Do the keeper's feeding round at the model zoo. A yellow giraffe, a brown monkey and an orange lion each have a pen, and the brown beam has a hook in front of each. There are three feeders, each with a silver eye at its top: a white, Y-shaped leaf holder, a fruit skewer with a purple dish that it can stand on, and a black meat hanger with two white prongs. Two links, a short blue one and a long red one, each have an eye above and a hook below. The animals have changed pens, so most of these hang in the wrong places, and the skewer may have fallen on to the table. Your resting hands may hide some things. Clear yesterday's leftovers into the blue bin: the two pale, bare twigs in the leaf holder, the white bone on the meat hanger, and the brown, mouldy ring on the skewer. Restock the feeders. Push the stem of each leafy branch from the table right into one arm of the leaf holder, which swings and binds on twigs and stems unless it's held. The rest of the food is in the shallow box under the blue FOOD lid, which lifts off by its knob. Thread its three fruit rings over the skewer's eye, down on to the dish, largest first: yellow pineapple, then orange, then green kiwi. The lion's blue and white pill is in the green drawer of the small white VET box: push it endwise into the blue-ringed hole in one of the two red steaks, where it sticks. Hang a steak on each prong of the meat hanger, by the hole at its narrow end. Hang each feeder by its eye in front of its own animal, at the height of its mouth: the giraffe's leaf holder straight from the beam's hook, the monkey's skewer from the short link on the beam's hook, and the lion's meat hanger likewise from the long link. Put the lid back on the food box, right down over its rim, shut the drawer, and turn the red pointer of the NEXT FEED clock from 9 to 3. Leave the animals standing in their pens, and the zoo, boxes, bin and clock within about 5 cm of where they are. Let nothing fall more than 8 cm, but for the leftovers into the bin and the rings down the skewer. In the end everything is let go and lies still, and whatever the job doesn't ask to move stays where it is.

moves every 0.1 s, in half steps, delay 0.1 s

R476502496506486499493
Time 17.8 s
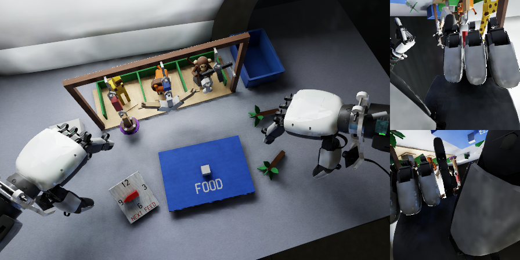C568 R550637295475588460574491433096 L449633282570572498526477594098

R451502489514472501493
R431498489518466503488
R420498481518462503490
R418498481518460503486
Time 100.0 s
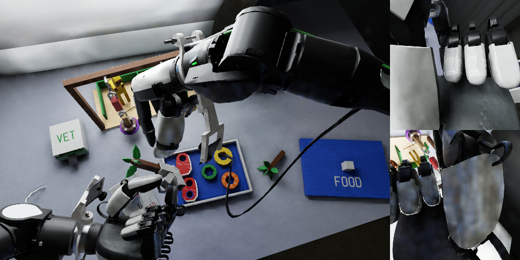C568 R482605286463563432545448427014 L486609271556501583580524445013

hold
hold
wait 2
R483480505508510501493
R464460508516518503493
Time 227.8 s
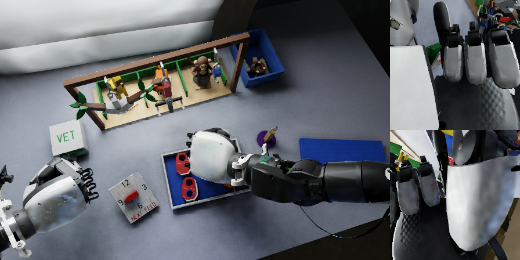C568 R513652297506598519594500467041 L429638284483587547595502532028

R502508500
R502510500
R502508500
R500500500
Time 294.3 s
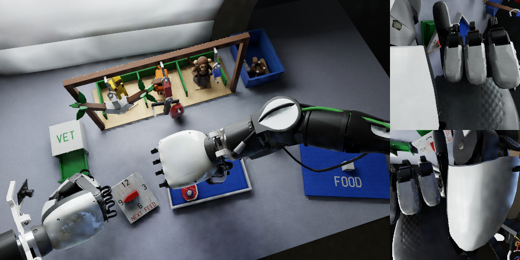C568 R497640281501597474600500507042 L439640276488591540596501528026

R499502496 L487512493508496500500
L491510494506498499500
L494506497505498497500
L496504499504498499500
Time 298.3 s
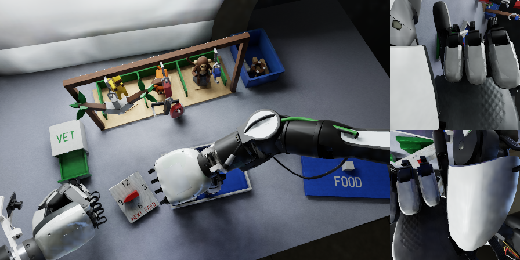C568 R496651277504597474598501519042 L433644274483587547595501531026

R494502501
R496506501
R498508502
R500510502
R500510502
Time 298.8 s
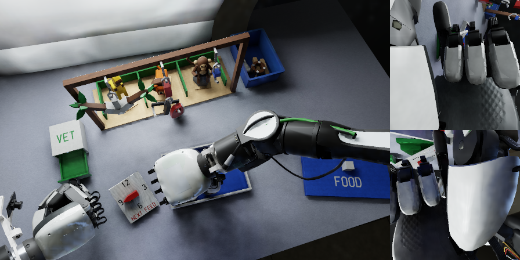C568 R496652277504597474598501519042 L433644274483587547595501531026

R499506504
R499506504
R500500500
hold
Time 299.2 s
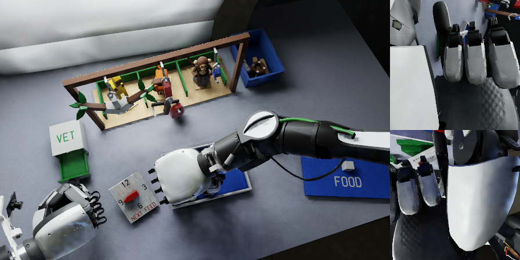C568 R496652277504596473598501519042 L433644274483587547595501531026

hold
hold
R501502504500500500477
R501504504500500500477
R500504500500500500485
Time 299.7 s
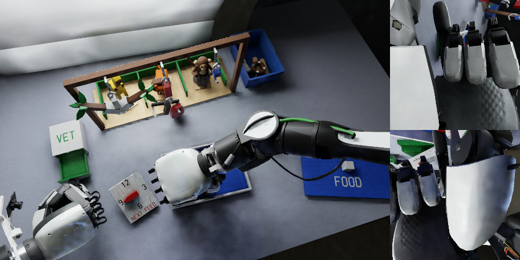C568 R496652277504596474598501519034 L433644274483587547595501531026

R500502500500500500488
R500502500500500500489
R500502498500500500489
R500480500
R500458500
R495446505505502505490
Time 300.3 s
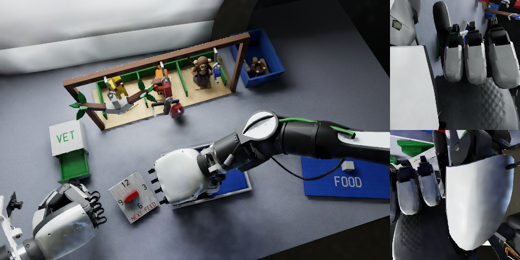C568 R496651276506596474598499519033 L433644274483587547595501531026

R489440516509504508490
R488460522518510514490
R485478526527514519490
R490492522525516519490
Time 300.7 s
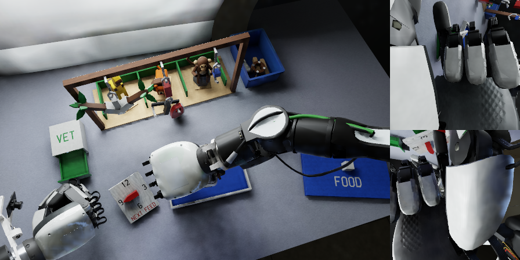C568 R492642281494599487599507515033 L433644274483587547595501531026

R490500519523516517490
R488500518523518517490
R485502514521516518490
R486504510519514518490
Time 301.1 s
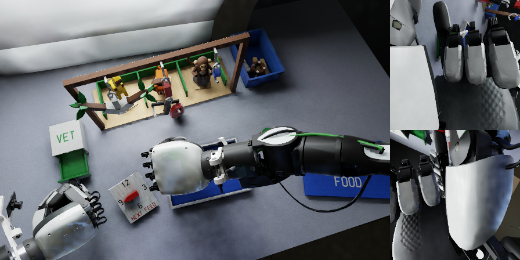C568 R489641288480597511598519507033 L433644274483587547595501531026

R484504511519514520490
R480502510518514522490
R475502512520514522490
R475502516522514522490
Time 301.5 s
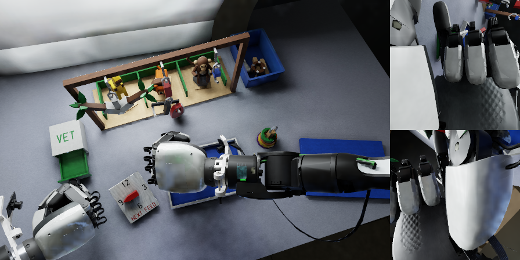C568 R486641294471590533595530502033 L433644274483587547595501531026

R475502516522514522490
R474502520522514522490
R474502522524514523490
R473502523526516523490
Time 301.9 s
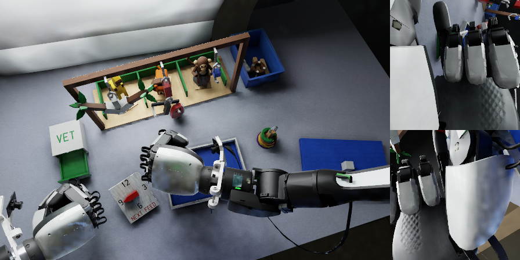C568 R482641298463577552590543501033 L433644274483587547595501531026

R474504522524516523490
R472504521524514523490
R474502520524512523490
R481502513515508515490
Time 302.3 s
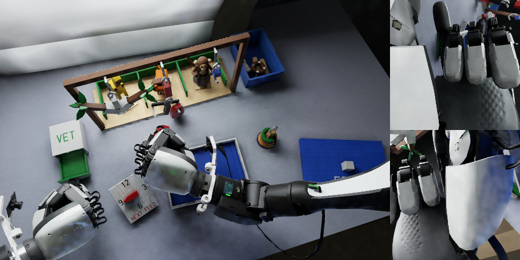C568 R478641304459560569583555502033 L433644274483587547595501531026

R484502511508504510490
R487498514505502507490
R490496519505504505490
R492496519505504505490
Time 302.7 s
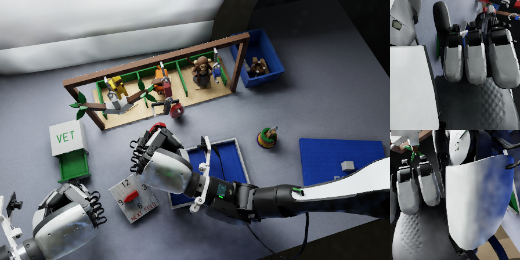C568 R476642305459555572581558502033 L433644274483587547595501531026

R490496519505502505490
R490492519505502505490
R493492517503502505490
R494492511
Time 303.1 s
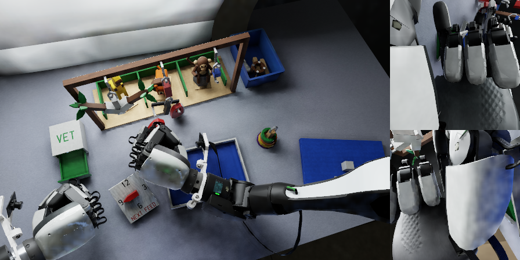C568 R475642308458553574580559503033 L433644274483587547595501531026

R497492507
R497492506
R499492504
R499492504
R499492504
R499494504
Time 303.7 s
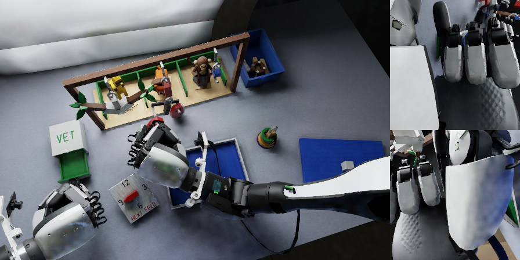C568 R475642308458552574580560503033 L433644274483587547595501531026

R499496504
hold
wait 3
R496502509
R492504519
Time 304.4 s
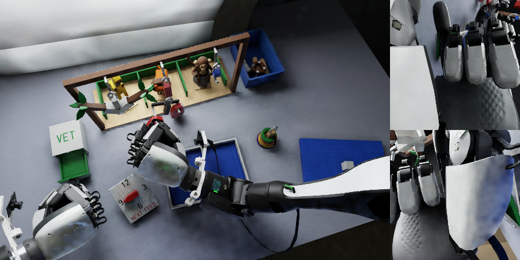C568 R475641309458552574580560503033 L433644274483587547595501531026

R492506523
R490508522
R490508519
R493508515
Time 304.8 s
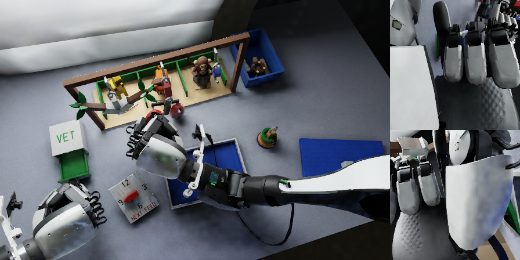C568 R473642314458552574579561503033 L433644274483587547595501531026

R494506509
R494506509
R494506509
R495504507
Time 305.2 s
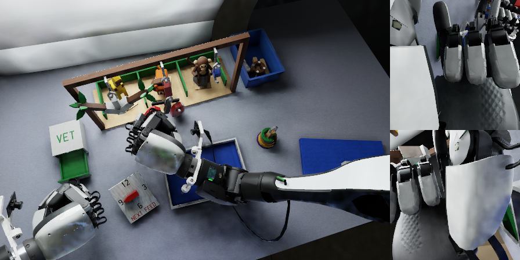C568 R473643316458552574579561503033 L433644274483587547595501531026

R497508504
R498510500
R498510498
R498506498
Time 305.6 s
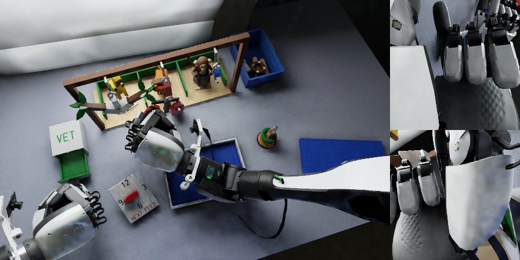C568 R472644317458552575579561503033 L433644274483587547595501531026

R500504498
R500504498
R500504498
R500504498
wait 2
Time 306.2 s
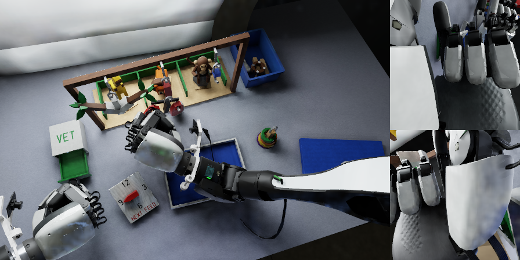C568 R472644317458552574580561503033 L433644274483587547595501531026

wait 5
R500500500500502500519
R500500500500502500519
R498500498500500500512
R500500498500500500508
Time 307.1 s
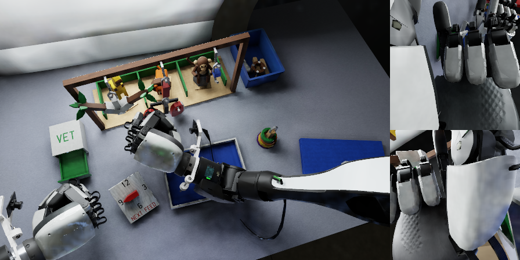C568 R472644317458552575580560503040 L433644274483587547595501531026

R500500500500500500506
R500500500500500500505
R500500500500500500505
R500500500500500500505
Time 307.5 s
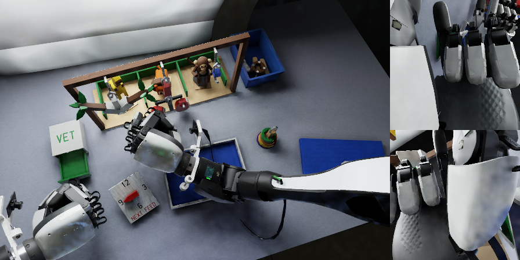C568 R472644317458552575580560503041 L433644274483587547595501531026

hold
hold
hold
hold
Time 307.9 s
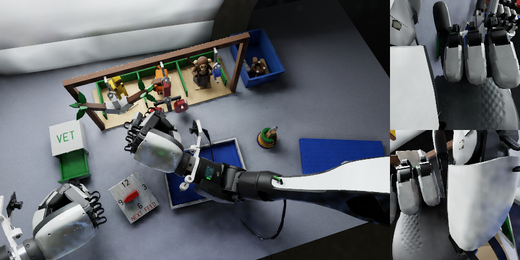C568 R472644317458552575580560503042 L433644274483587547595501531026

hold
hold
R511492476 L499514508500502498500
R521484453 L497530518
R531484441501496496500 L494538521500504500500
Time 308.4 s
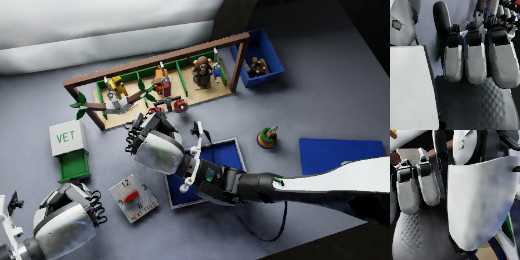C568 R473643313459551576580560503042 L432646275485586548595500531026

R544486447502494490500 L494540521
R565492469505496485495 L492528521
R579496488507496483495 L492516523
R586500498508496481500 L491506525
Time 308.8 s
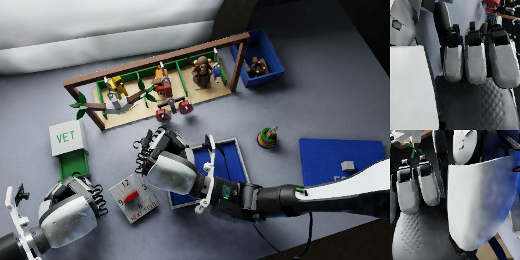C568 R482641304459551576584554509042 L431651280485587548596500529026

R589498500508498481494 L491504527
R588496498510498481494 L491502529
R586496496510496479500 L491502529
R587496494508496479494 L489502526
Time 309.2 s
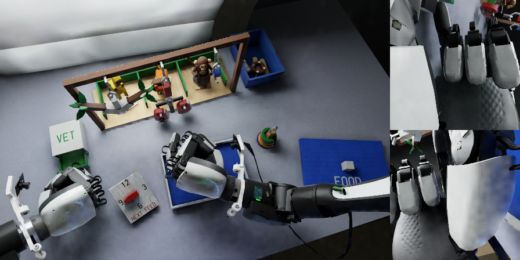C568 R498641303463552578589543514038 L429651285485587548596500529026

R587494494508498479495 L489500526
R586494496510498479500 L491500527
R585494493510496479500 L493500517
R585492493508496479500 L497502507
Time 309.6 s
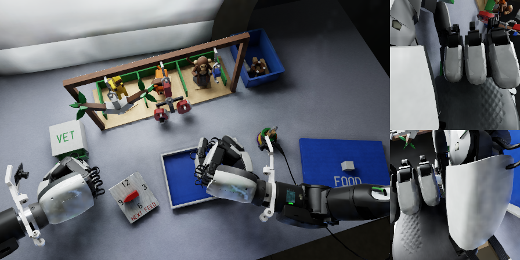C568 R513641301468551580594530519034 L428651290485586548596500529026

R586490496508498481500
R586488498510498479500
R582492499510496479500
R573492499508496481500
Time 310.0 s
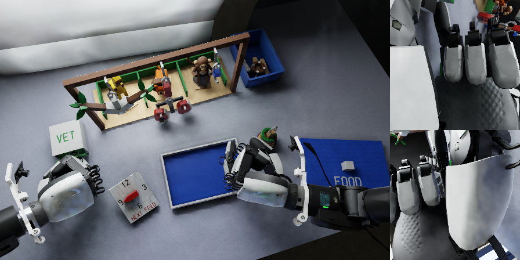C568 R528639299472551581596516523034 L428651290485586548596500529026

R555492502505498487500
R544494504504500489500
R538496505506500491500
R534498504504498491500
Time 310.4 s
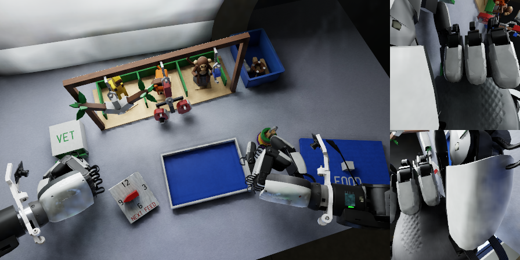C568 R537639300476551583597508524034 L428651290485586548596500529026

R528498503503498493500
R523496506503498493500
R519498506503500494500
R519498506503500494500
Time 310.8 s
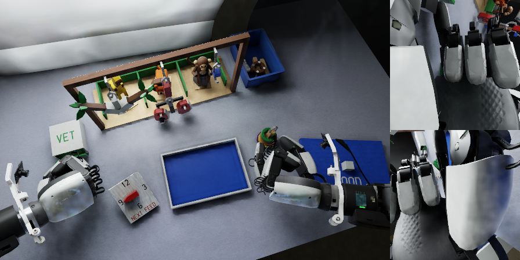C568 R540639300477550583597503525034 L428651290485586548596500529026

R520500504
R519498506503500494500
R515498505
R507498503
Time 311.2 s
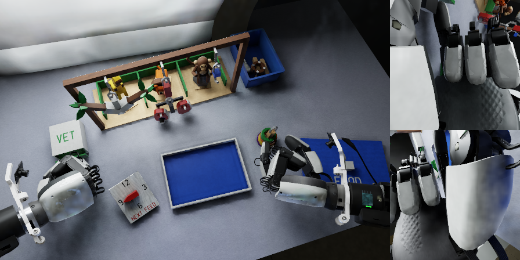C568 R543639300478550584597500525034 L428651290485586548596500529027

R504500503
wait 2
L497500504
L497500507
L496498511
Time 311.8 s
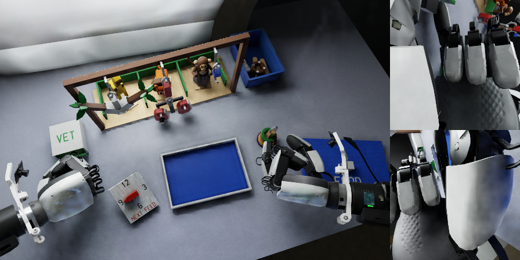C568 R544639301478550584597500525034 L427651290485587548596500529027

L495498513
L495498513
L496500511
L497500507
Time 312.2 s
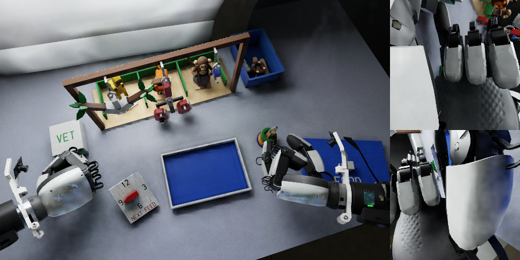C568 R544639301478550584597500525033 L427651292485587548596500529027

hold
hold
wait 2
R495508513
R492514523
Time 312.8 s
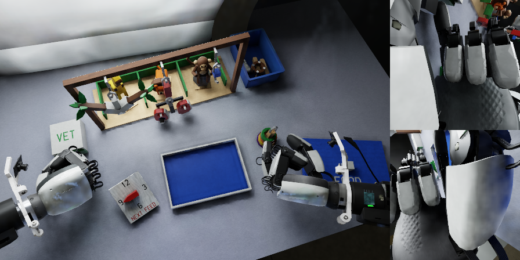C568 R544639301478550584597499526033 L427651293485587548596501529027

R491516529
R491512517
R492510513
R492508513
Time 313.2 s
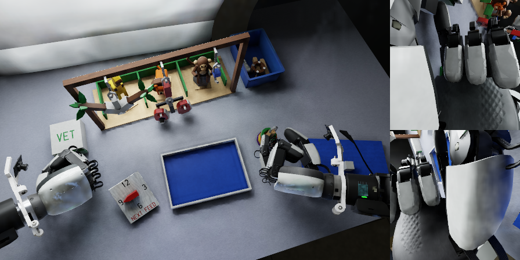C568 R543641305478550584597499525033 L427651293485587548596501529027

R491508515
R492508513
R492508513
R494508509
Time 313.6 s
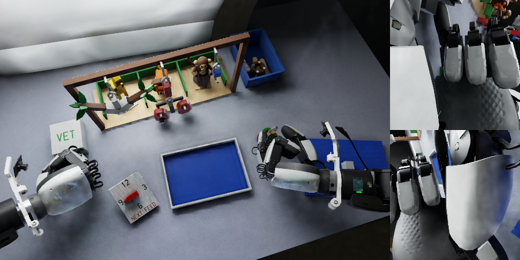C568 R542642308479550584597499525033 L427651293485587548596501529027

R495506507
R495504505
R495502503498500502469
R496502501498500502469
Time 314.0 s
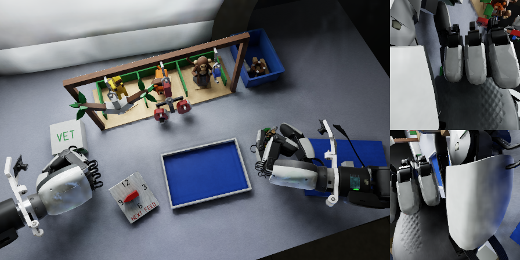C568 R542643309479550584597500525020 L427651293485587548596501529027

R496500501500498502482
R496500501500500502492
R498500502500500500492
R496500499500500500492
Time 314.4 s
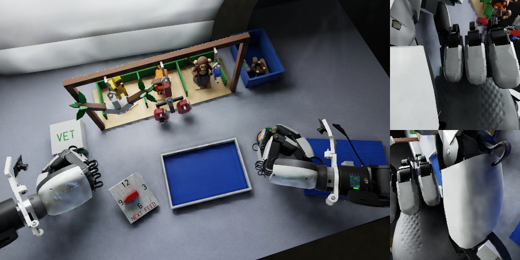C568 R542643309478550584597500526012 L427651293485587548596501529027

hold
hold
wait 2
R496468501 L501468492
R491434502 L505438483
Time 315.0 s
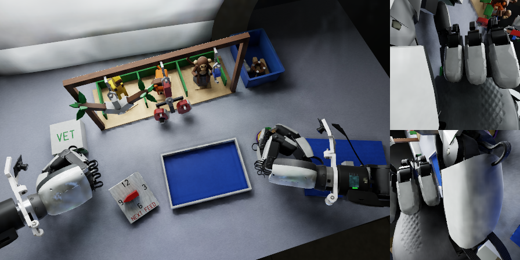C568 R542643309478551584597499525012 L427651293485587547596500529027

R469428513502498500492 L511436476494502497522
R450438525504496501492 L509450473486500497522
R450454527 L511466476486502497517
R444462526 L522474468484504497539
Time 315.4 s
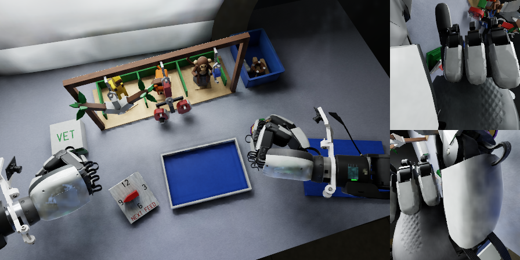C568 R535634312477551583596499527012 L430642288489590542596498529039

R434468524502496502492 L530478459480504496536
R430466526504494503492 L537478454481504494527
R429466530504496503492 L535480454479504494533
R429468533504496501492 L535482452477502494527
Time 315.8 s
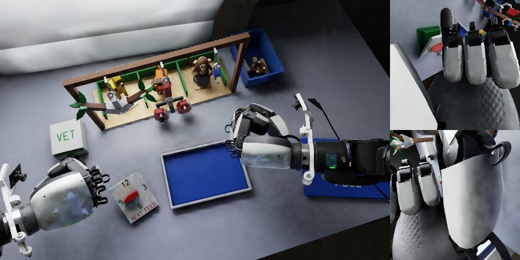C568 R522628316475552582596500530012 L438638279495596526596497528075

R436470535 L532482459480502496519
R454480540 L534492458480504496511
R470494543 L534500458480504496507
R480500541 L532504459482504497506
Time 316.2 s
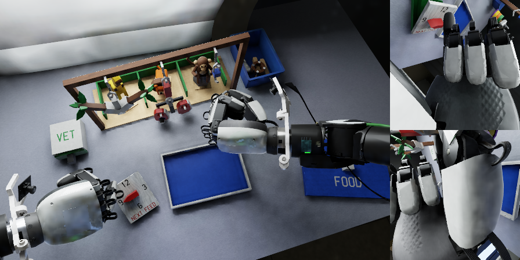C568 R512625322473551582595500531012 L446637270500599511596497528090

R488500530 L521502475488502500505
R493498515 L516502481490502500500
R497498506 L514502480492502500500
L514504480492502500500
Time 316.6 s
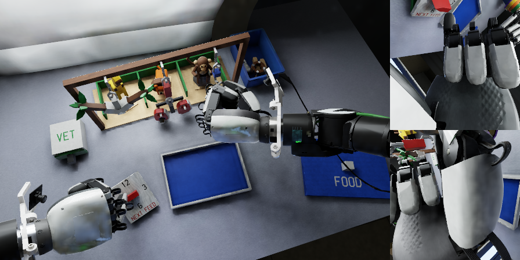C568 R511625326474550582595499530012 L450637267502600504596497527091

L512504482492502499500
L509502485494502499500
L508502487494502499500
L510502488494502499500
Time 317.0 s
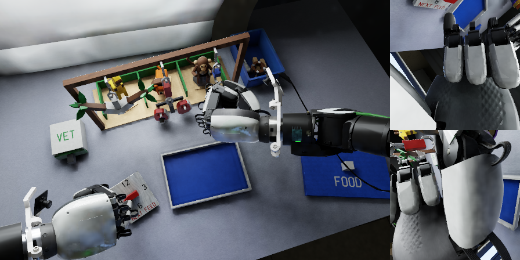C568 R511625326474550582595499531012 L452638263503600498596498526091

L510502488494500501500
L508504489
L503502493
L499502496
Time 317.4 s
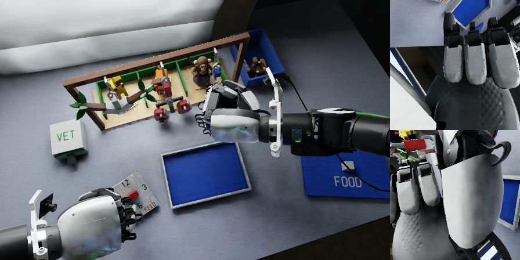C568 R511625326474550582595499531012 L454638262503600495596498527091

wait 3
R499502504
R496504509
R496504509
R494504509
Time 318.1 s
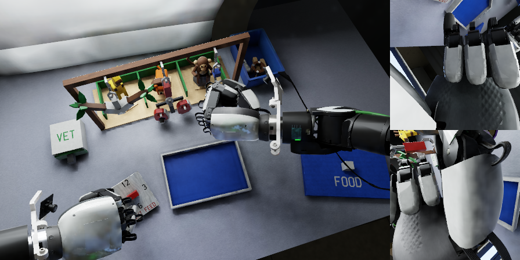C568 R511625328474550583595499530012 L454638261503600495596498527091

R494506509498498502492
R495506507
R496506509
R494510509
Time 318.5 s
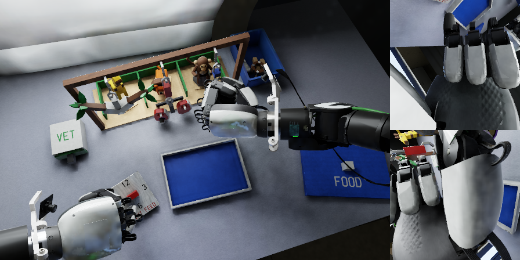C568 R510626329473551582595500531012 L454638261503600495596498527091

R495510507
R495512505
R497514506
R499512506
